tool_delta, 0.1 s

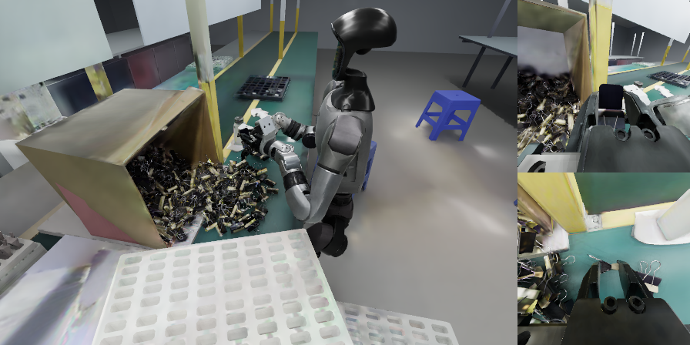R -62 544 838, -60 77 24, 37 0 93, 24. L -43 383 712, -68 -3 74, 74 -4 68, 33. Camera 586, 0 61 79, 100 0 0

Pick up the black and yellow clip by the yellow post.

R496501501500499499476 L500500500500500500467
